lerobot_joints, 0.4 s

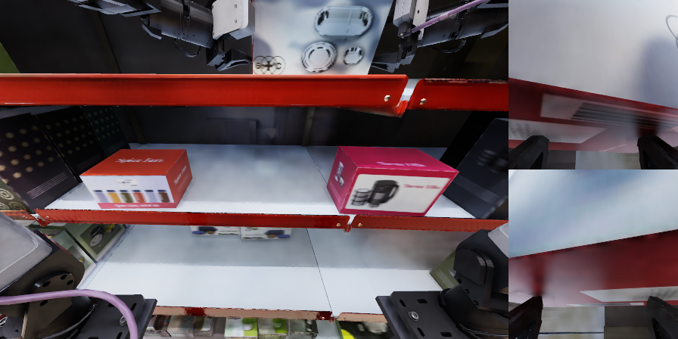R joints -12 83 87 -32 -64 -100, 382 -235 737, 56 80 -20, 32 1 95, 70. L joints -26 83 82 -12 31 80, 365 36 734, 53 -83 -19, -34 0 -94, 60. Camera -94 29 691, 85 -1 -53, -1 -100 1
{"right_j1.pos": -11.7, "right_j2.pos": 83.3, "right_j3.pos": 87.5, "right_j4.pos": -31.7, "right_j5.pos": -64.3, "right_j6.pos": -100.1, "right_grip.pos": 78, "left_j1.pos": -25.9, "left_j2.pos": 83.3, "left_j3.pos": 82.2, "left_j4.pos": -11.7, "left_j5.pos": 31.1, "left_j6.pos": 80.2, "left_grip.pos": 67}

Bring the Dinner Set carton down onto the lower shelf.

{"right_j1.pos": 3.2, "right_j2.pos": 72.2, "right_j3.pos": 76.5, "right_j4.pos": -21.0, "right_j5.pos": -55.6, "right_j6.pos": -88.0, "right_grip.pos": 79, "left_j1.pos": -15.6, "left_j2.pos": 72.5, "left_j3.pos": 74.2, "left_j4.pos": -16.9, "left_j5.pos": 48.3, "left_j6.pos": 85.0, "left_grip.pos": 67}
